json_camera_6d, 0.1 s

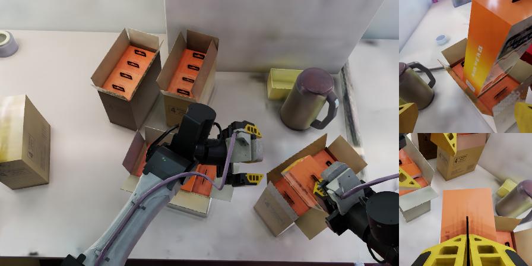R 247 106 650, -37 -42 82, 79 -62 4, 1. L 130 51 729, 93 9 36, 0 97 -25, 84. Camera 1022, 3 -48 -87
{"right": {"position": [0.247, 0.106, 0.650], "rotation": [-0.491, -0.664, -0.565, 0.787, -0.616, 0.040], "gripper": 0.001}, "left": {"position": [0.130, 0.051, 0.729], "rotation": [0.372, -0.228, -0.900, -0.002, 0.969, -0.247], "gripper": 0.084}}

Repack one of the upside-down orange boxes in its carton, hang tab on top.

{"right": {"position": [0.250, 0.104, 0.651], "rotation": [-0.490, -0.668, -0.561, 0.799, -0.601, 0.018], "gripper": 0.000}, "left": {"position": [0.130, 0.051, 0.726], "rotation": [0.366, -0.220, -0.904, -0.006, 0.971, -0.238], "gripper": 0.084}}
